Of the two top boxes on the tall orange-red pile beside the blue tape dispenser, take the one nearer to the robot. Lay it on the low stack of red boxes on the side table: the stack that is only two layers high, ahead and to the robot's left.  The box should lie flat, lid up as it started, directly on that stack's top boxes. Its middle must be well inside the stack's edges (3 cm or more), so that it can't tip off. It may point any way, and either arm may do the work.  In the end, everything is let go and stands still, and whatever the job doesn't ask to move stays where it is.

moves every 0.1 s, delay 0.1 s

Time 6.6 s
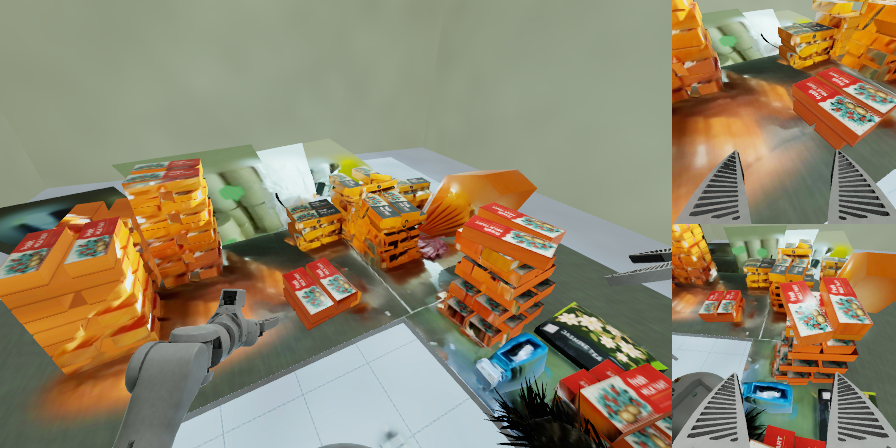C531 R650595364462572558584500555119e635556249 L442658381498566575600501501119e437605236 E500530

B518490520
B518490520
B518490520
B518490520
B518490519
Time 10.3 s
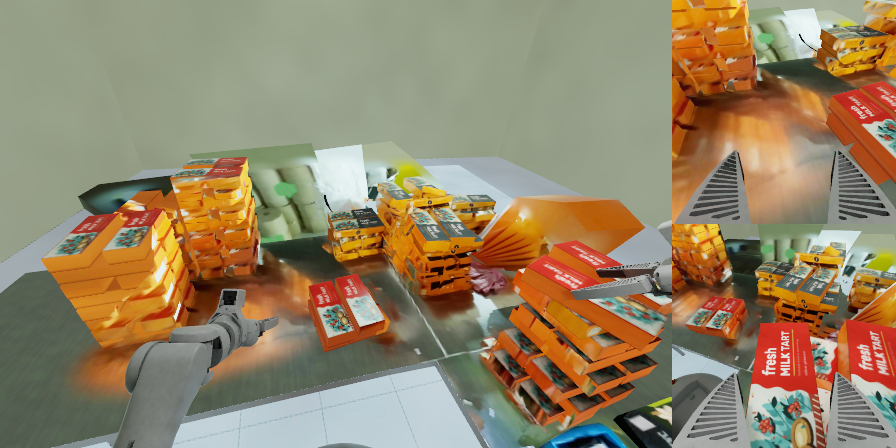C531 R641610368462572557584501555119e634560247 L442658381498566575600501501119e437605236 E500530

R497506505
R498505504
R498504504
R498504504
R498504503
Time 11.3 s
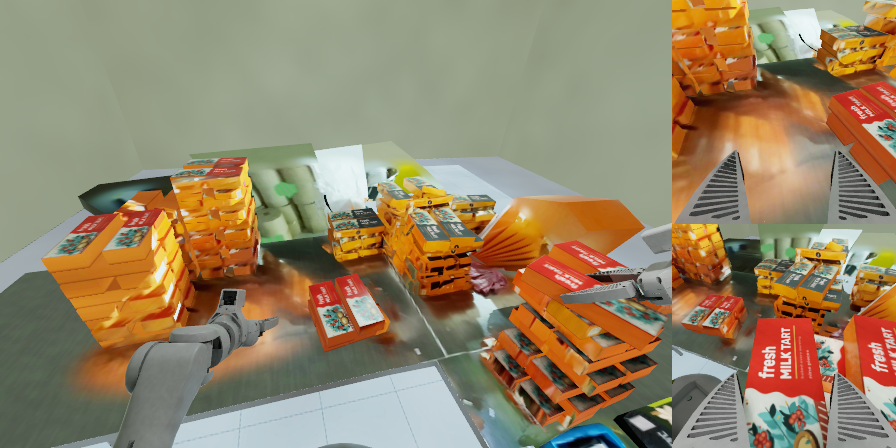C531 R640615370462572557584501555119e633561247 L442658381498566575600501501119e437605236 E500530

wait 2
R499499501500500500460
R500500501500500500460
R500501500500500500471
R500500500500500500475
R500500500500500500475
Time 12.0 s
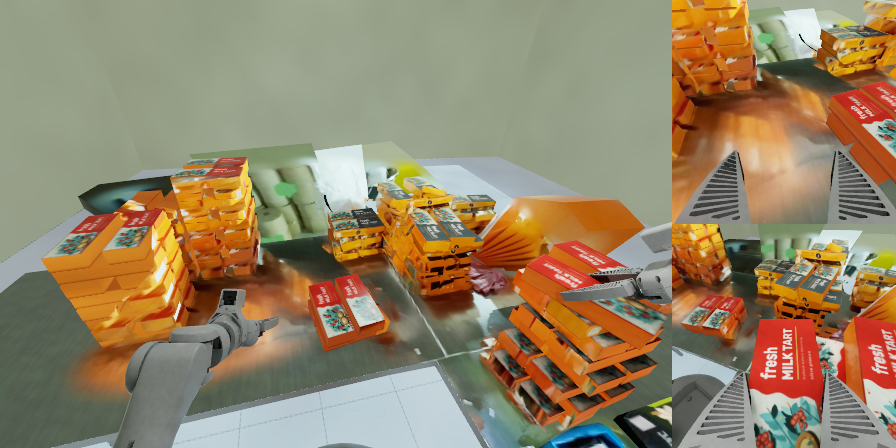C531 R639614371462572558583501555098e633561248 L442658381498566575600501501119e437605236 E500530

R500500500500500500475
R500490500
R500480500
R490469503
R481466505
R485478503
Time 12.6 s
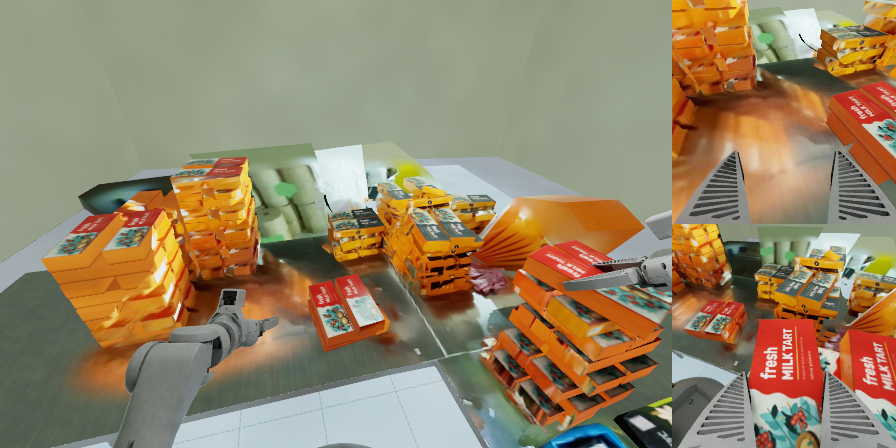C531 R637606372462572558584500555098e634559248 L442658381498566575600501501119e437605236 E500530

R495493501
hold
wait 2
R492500503
R483501507
R469502514500501500490
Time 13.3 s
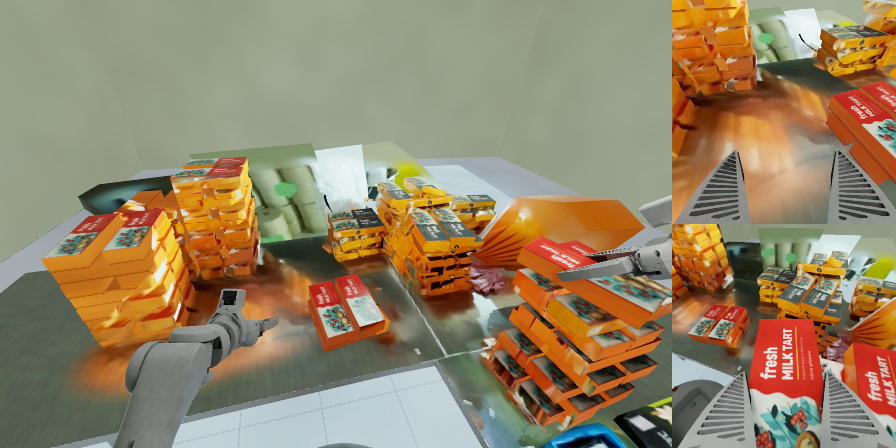C531 R633602373462572558584501555098e634558250 L442658381498566575600501501119e437605236 E500530

R459501519
R449500524500501500490
R444499527e494511524
R442496530501502499490e492515531
R441488535503502500490
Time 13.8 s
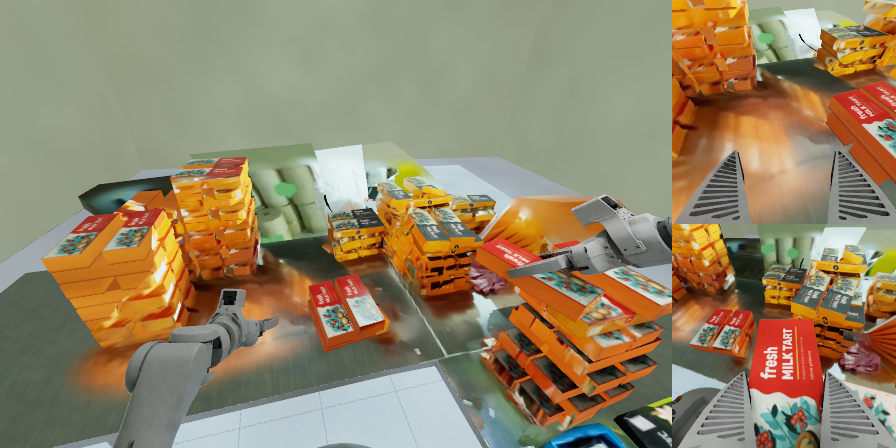C531 R610607382463574557585502552098e633560256 L442658381498566575600501501119e437605236 E500530

R441488534503502500490
R443487534503502500490
R440488534503501500490
R438491534503501501490
R435495532503501501490
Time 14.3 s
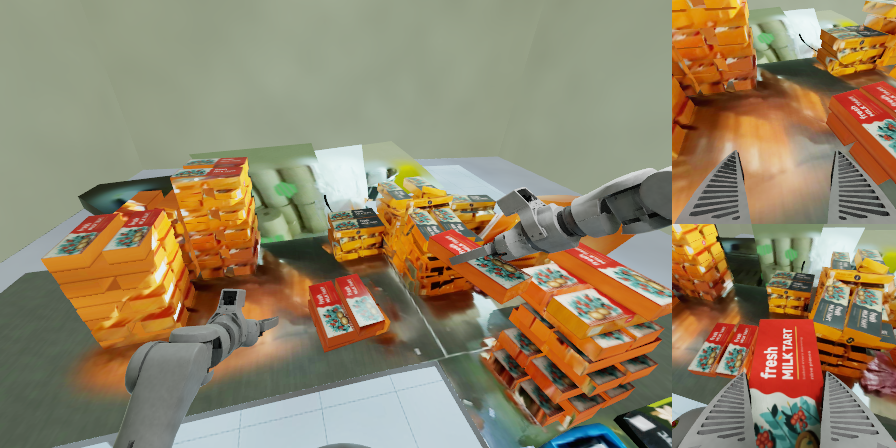C531 R582609395467574559588501548098e623569274 L442658381498566575600501501119e437605236 E500530

R433501529502501502490e460520540
R432507526502501502490e462515533
R440509527502502501490
R438514525
R436520520501501502490
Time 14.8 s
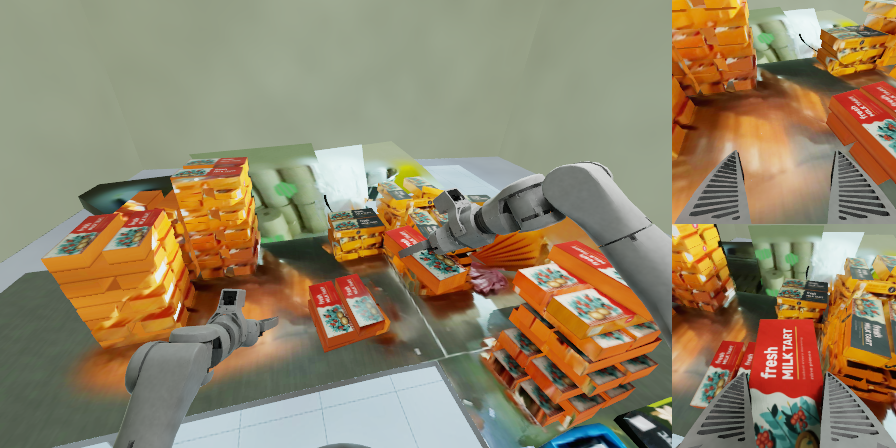C531 R552615407469573561589500546097e603580291 L442658381498566575600501501119e437605236 E500530

R441525519501502501490
R440527518501502501490e469507510
R443532516501502501490e476504507
R451531519502503502490
R456537518502503501490
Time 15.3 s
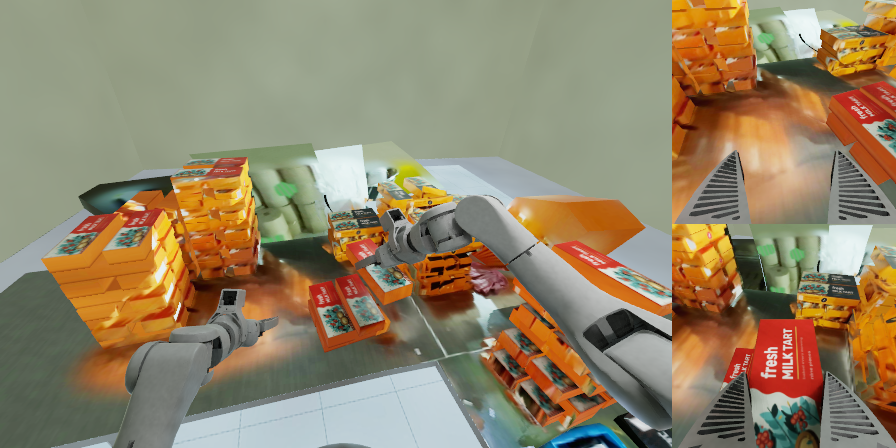C531 R524632414471573561590500543097e585586295 L442658381498566575600501501119e437605236 E500530

R456543515
R463542512501502501490
R469538511
R477532508
R482527507
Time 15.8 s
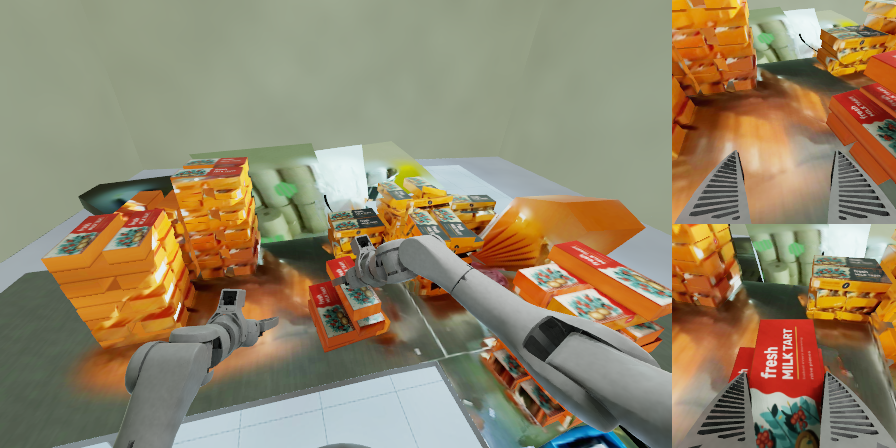C531 R508654418473573563592500540097e572589295 L442658381498566575600501501119e437605236 E500530

R489520507
R491515505
R493508505
R494504504
R496500504
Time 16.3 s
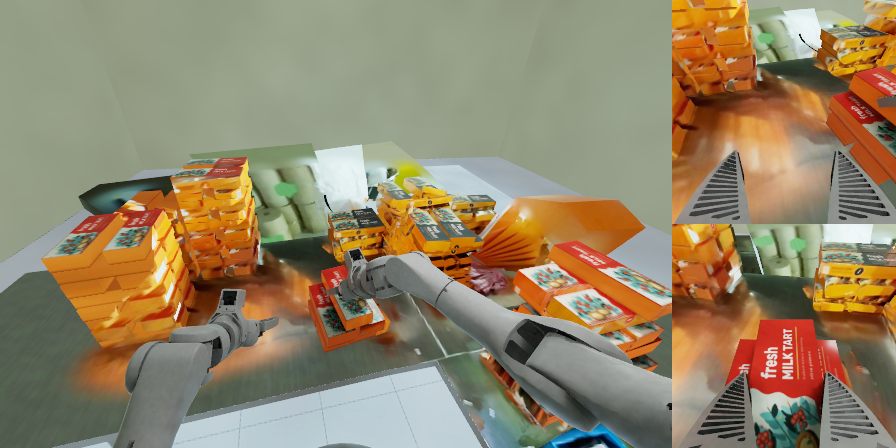C531 R504665420473573563592501539097e567590295 L442658381498566575600501501119e437605236 E500530

R497498503
R497496503
R497496503
R497496503
R498497502
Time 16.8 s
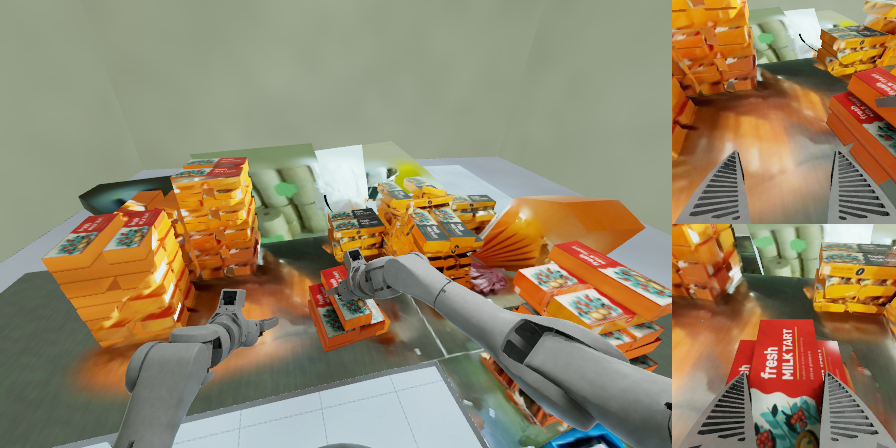C531 R503665420472572563592501540097e566590295 L442658381498566575600501501119e437605236 E500530

hold
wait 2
R500502500
R500504500
R500506500
R500505500
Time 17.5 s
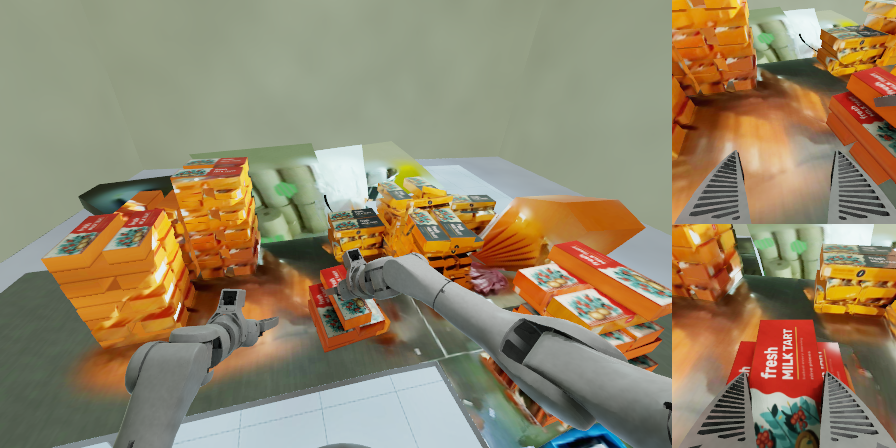C531 R503665421472572564592500540097e566590295 L442658381498566575600501501119e437605236 E500530

R500504500
R501504500
R501504499
R501505499
R501507499
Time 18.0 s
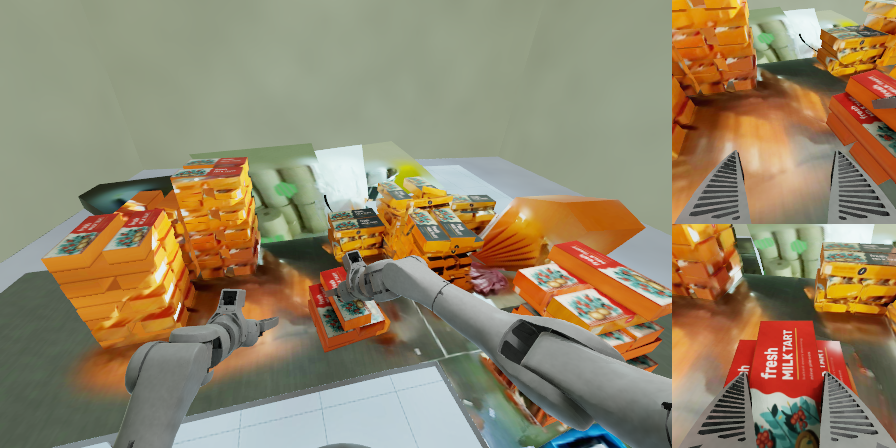C531 R503667421472572564592500540096e565590295 L442658381498566575600501501119e437605236 E500530

R501506499
R500500500
R500500500500500500490
hold
R501502499
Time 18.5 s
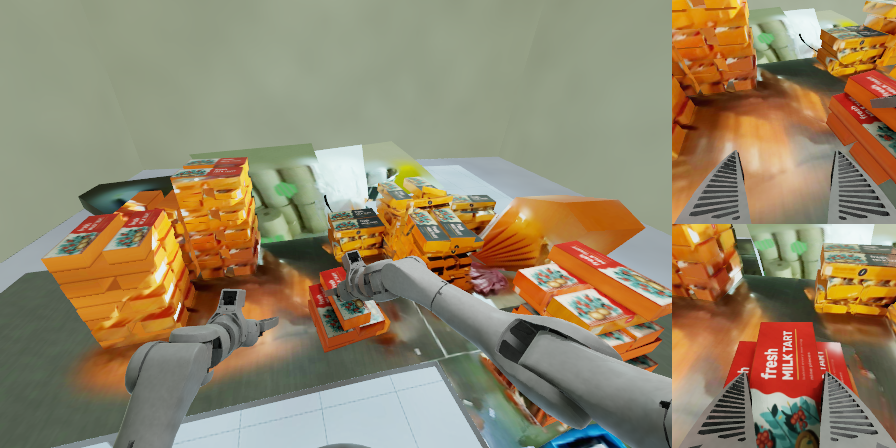C531 R502667422472571564592500540096e565589295 L442658381498566575600501501119e437605236 E500530

R501503498500500500525
R501503498500500500525
R501502498500500500522
R501502498
R501502499
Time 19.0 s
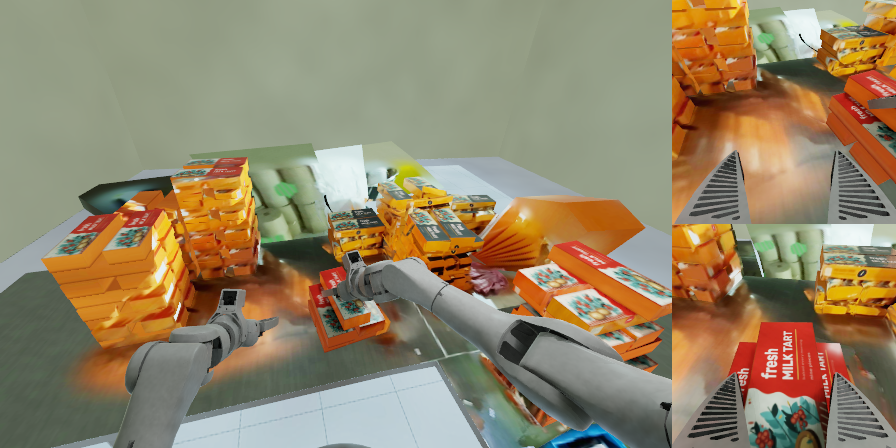C531 R502667422472571565592501540118e566590295 L442658381498566575600501501119e437605236 E500530

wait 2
R504482492
R507464484
R510452479
R511450476
R507470484
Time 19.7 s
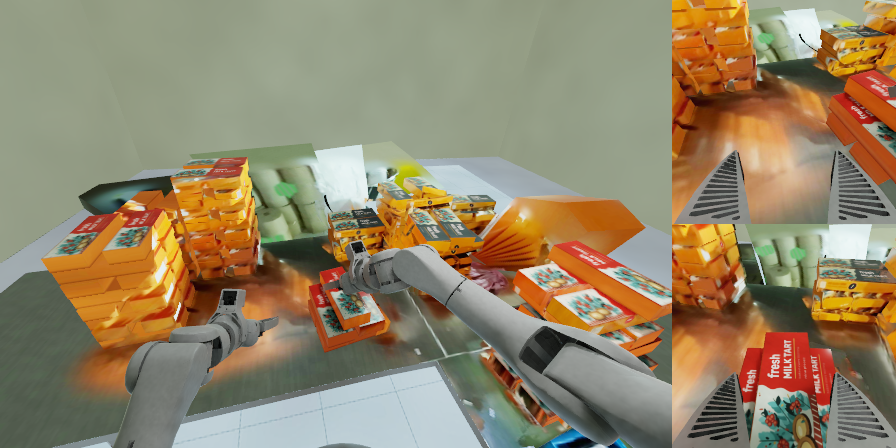C531 R505652416472571565592501540119e571591292 L442658381498566575600501501119e437605236 E500530

R503492493
R502501498
hold
hold
hold
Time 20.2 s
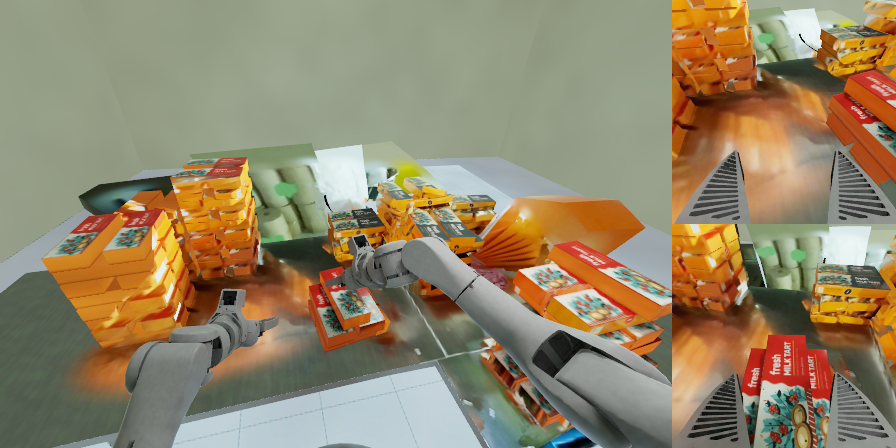C531 R506647413472571565592500540119e574592291 L442658381498566575600501501119e437605236 E500530

hold
hold
hold
hold
hold
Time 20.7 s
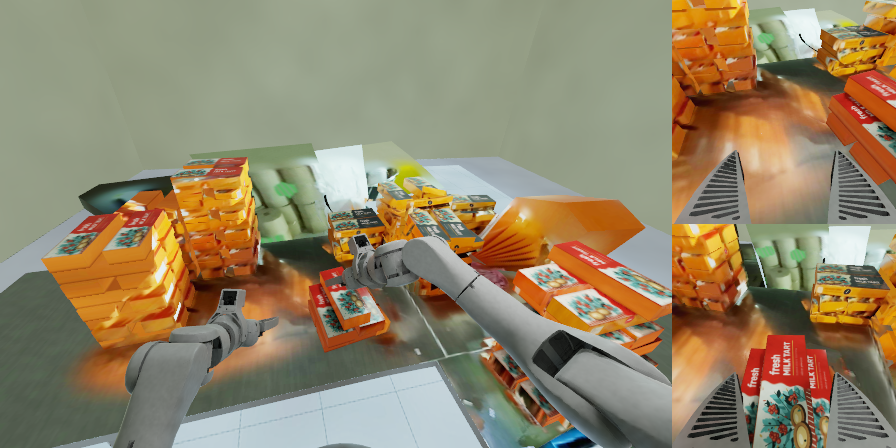C531 R506647413472571565592500540119e574592291 L442658381498566575600501501119e437605236 E500530

hold
hold
hold
hold
hold
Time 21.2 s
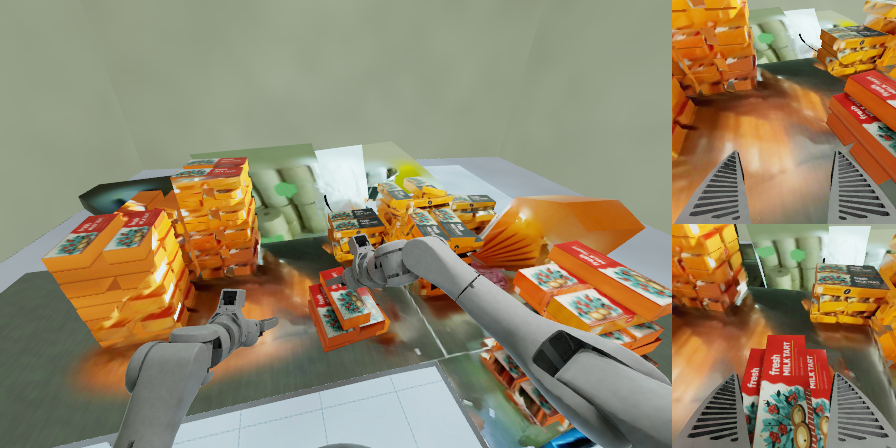C531 R506647413472571565592500540119e574592291 L442658381498566575600501501119e437605236 E500530

hold
hold
hold
hold
hold
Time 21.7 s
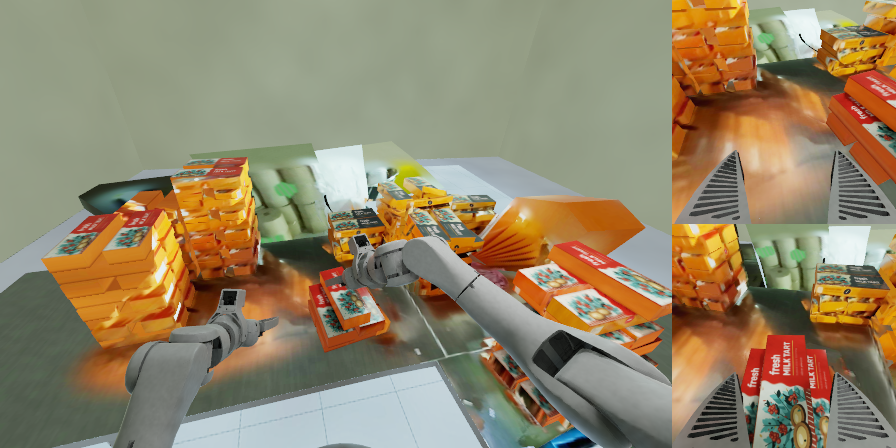C531 R506647413472571565592500540119e574592291 L442658381498566575600501501119e437605236 E500530

done
